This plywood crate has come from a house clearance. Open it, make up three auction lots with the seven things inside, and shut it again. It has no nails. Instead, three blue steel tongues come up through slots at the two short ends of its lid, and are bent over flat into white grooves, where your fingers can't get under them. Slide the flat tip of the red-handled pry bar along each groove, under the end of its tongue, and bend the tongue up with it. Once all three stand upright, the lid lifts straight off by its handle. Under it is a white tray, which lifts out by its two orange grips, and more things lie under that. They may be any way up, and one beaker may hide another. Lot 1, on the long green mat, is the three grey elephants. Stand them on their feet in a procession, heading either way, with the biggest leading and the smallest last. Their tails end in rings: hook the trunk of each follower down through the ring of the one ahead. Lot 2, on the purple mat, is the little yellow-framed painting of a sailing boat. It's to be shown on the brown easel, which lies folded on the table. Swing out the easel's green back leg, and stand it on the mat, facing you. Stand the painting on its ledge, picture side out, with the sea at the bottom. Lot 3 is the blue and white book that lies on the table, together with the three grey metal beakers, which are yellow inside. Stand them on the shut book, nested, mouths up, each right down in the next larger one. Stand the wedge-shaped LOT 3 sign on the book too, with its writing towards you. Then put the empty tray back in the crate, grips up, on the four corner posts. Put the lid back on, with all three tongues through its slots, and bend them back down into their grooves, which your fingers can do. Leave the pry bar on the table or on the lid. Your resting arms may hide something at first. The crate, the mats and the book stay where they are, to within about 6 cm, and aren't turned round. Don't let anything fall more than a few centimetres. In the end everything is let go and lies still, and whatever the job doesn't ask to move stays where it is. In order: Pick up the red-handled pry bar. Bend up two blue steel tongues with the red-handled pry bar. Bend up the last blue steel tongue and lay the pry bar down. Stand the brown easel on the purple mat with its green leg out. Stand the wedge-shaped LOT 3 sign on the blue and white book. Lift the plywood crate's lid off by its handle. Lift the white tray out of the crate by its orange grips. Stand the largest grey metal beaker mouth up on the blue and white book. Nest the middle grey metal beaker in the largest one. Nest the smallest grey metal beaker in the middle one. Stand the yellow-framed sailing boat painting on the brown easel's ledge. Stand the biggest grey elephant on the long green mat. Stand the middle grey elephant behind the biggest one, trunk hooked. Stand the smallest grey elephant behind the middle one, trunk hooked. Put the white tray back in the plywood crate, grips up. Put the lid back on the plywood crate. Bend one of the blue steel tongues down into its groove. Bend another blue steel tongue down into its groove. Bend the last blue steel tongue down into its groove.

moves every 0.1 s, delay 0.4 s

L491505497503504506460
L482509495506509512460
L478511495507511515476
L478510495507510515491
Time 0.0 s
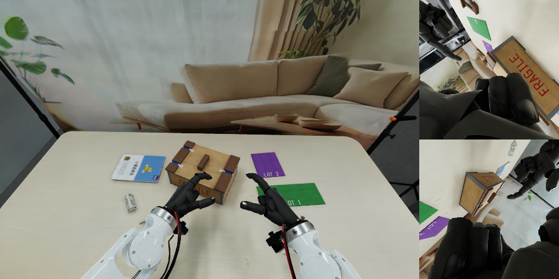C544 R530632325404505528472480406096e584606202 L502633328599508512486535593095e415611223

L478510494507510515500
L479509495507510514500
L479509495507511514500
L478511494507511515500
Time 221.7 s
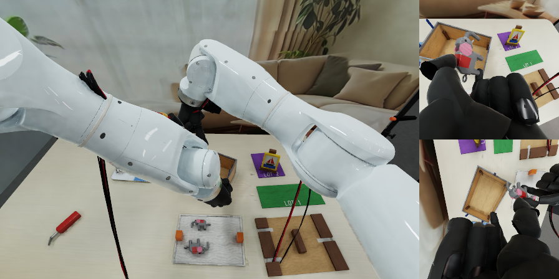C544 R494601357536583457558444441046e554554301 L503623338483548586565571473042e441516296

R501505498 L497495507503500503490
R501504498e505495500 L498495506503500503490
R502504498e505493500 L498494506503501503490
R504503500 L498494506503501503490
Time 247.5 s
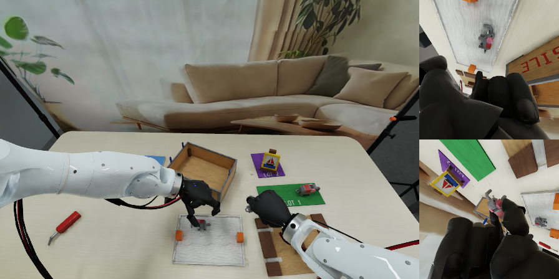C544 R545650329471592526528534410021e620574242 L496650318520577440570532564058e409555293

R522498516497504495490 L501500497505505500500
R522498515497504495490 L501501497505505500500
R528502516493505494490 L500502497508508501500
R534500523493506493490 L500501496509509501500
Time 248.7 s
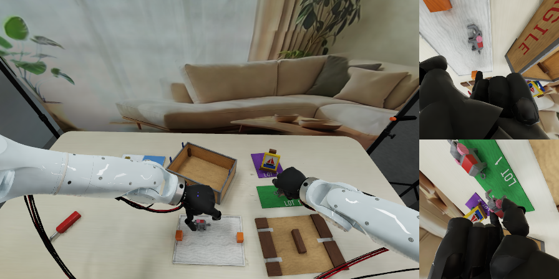C544 R573653345496600505518505402021e620570248 L496651317506593463585515551058e409552294

R505511502 L501501497505505501500
R504508502499501499490 L501501497504504500500
R503507501 L501500497502503500500
R501503501 L500501497507507500500
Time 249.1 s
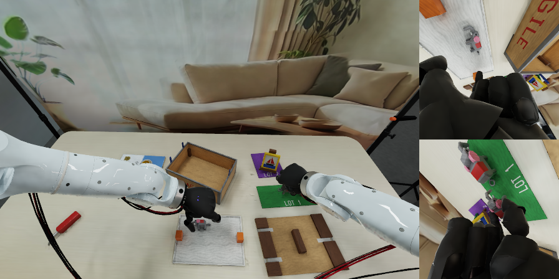C544 R578656349500600502515502401021e618573250 L495652316503596472589510544058e410550294

L500502497513512501500
L500503494514513501500
L500503495514513501500
L500503495514513501500
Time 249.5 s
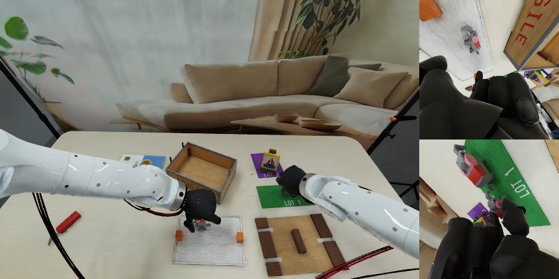C544 R579659349500600501514500401021e617575251 L496652317501598481592507538058e411549295

L500503495514513501500
L499503494513512501500
L499503495513512501500
L500502496508507500500
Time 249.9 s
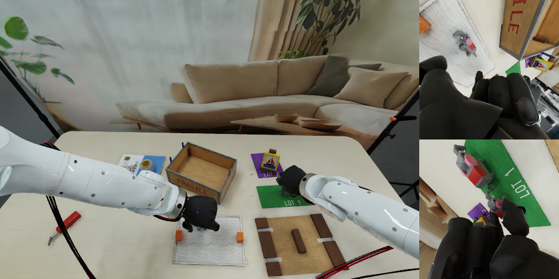C544 R579659349500600501514501401021e617575251 L495653316498600503598502521058e411547295

L500501497
L500501498
hold
hold
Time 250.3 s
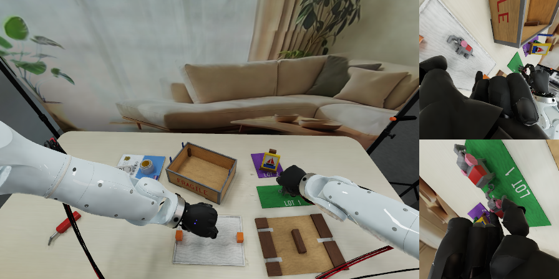C544 R579659350500600501514501401021e617575251 L495654315499598521600500506058e412546296

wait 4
R502503500
R504505500501500499490
R503506500
R500506498
R499506498
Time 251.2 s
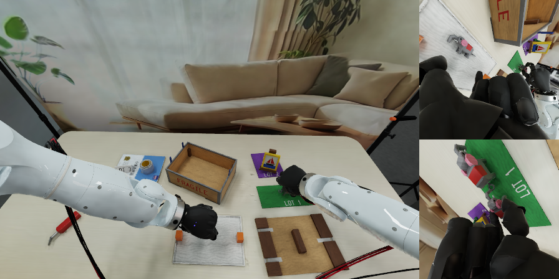C544 R579659350500600501514501401021e617575251 L495654314499598521600500506058e412546296

R499507499
R500509498
R501511497
R503510496
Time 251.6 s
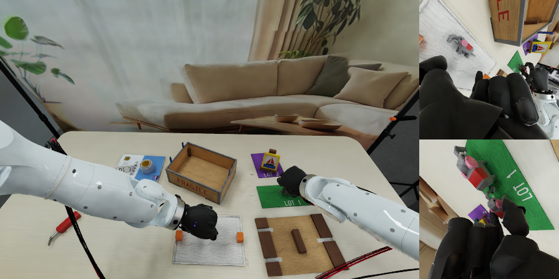C544 R580660350501600502514502401021e616576251 L495654314499598521600500506058e412546296

R501505498
R500503498
R500503497
R500503497
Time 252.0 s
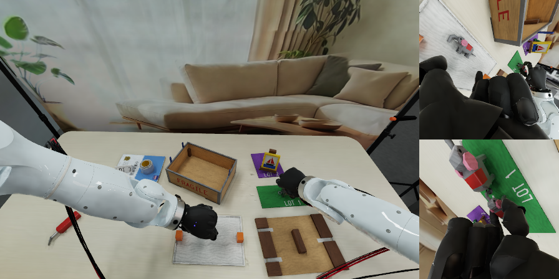C544 R580663350501600502514502401021e616577251 L495654314499598521600500506058e412546296

R500503497
R499503498
R499503498
R499502498
R499502498
R499502498
R499502498
R499502498
R499502498
R499502498
R499502498
R499501496499502500490
R499500494499505500490
R498500493499508500490
R498500494500508500490
R498502496500505500490
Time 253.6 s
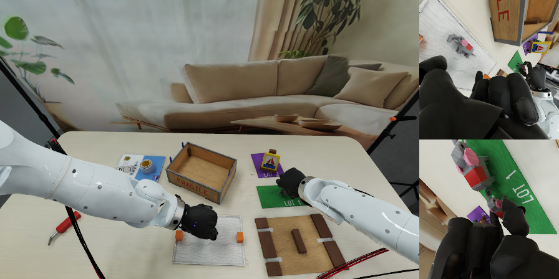C544 R580663350501600502513502401021e616577251 L495654314499598521600500506058e412546296

R498504498499503500490
R498503499
R498503499
R499503498
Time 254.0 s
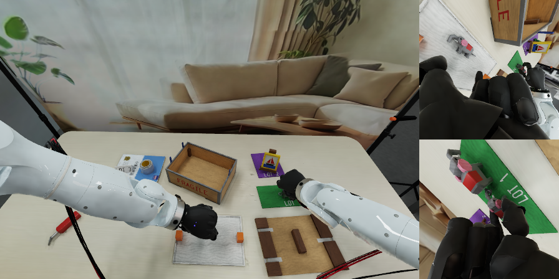C544 R580663348502600502503502400021e616578251 L495654314499598521600500506058e412546296

R499503498
R499503498
R499503498
R499503498
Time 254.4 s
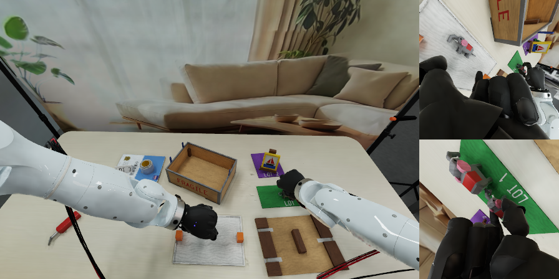C544 R580663348502600502502502400021e615578251 L495654314499598521600500506058e412546296

R499503498
R499503498
R499503498
R499503498
R499503498
R499503498
R499503498499500501528 L500500500500500500484
R499503498499500501528 L500500500500500500484
R499502499500500500514 L500500500500500500495
R499496504
R499497503
R500497502
R500498502
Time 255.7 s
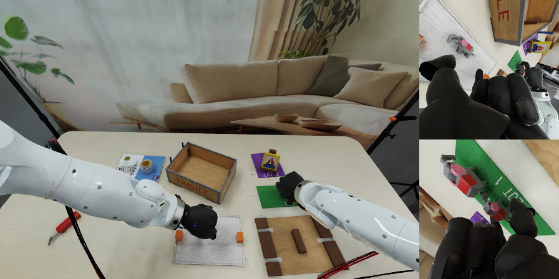C544 R580665347502600500502500400040e615578251 L495654314499598521600500506044e412546296

R500488502 L500514501
R501480501 L500525503
R502483501 L499522503
R501485500 L499513504
R501484499 L499509503
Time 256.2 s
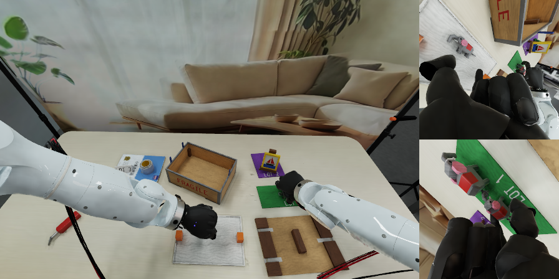C544 R579663348502600501502501400040e616578251 L496656314500598521600499505044e413548296

R501483500 L499508503
R501487500 L499507503
R501490500 L499506503
R502491500 L499505503
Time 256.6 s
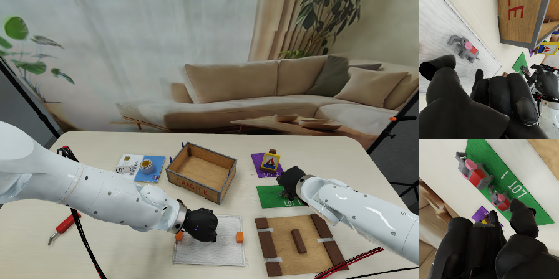C544 R579656348502600502502502400040e617575250 L496663315499598521600500506044e416552297

R502492499 L499504502
R501496499 L499505503
L499506504
L498506505
